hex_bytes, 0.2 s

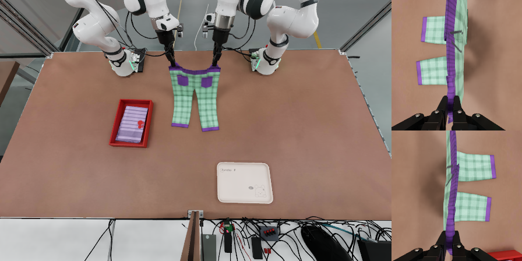R -131 654 620, 14 94 -31, 2 -31 -95, 12. L 92 657 621, -13 94 -32, -1 32 95, 11. Camera 939, -1 94 33, 100 2 0

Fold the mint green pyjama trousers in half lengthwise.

80E7EB8278068007F3FFD80581E81680E8047FBFF4
